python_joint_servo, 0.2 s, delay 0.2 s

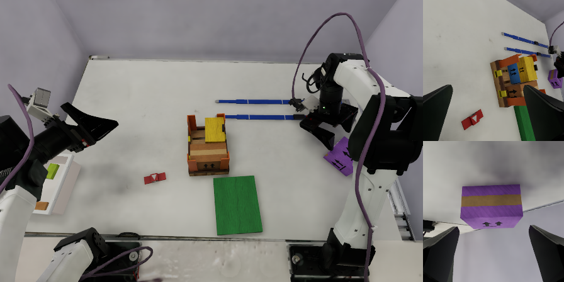R joints -2 132 110 -85 17 -41, 351 -390 74, -30 -28 -91, 67 -74 0, 91. L joints 23 56 37 -10 48 -21, 299 294 209, 84 -44 -31, -15 -74 66, 92. Camera 9 3 706, 45 1 -89, 2 -100 -1
right.servo_j([-0.037, 2.308, 1.916, -1.477, 0.302, -0.722])
right.gripper.move(0.091)
left.servo_j([0.409, 0.980, 0.642, -0.176, 0.843, -0.372])
left.gripper.move(0.092)

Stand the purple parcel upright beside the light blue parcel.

right.servo_j([-0.036, 2.299, 1.900, -1.467, 0.299, -0.722])
right.gripper.move(0.092)
left.servo_j([0.414, 0.976, 0.645, -0.172, 0.847, -0.372])
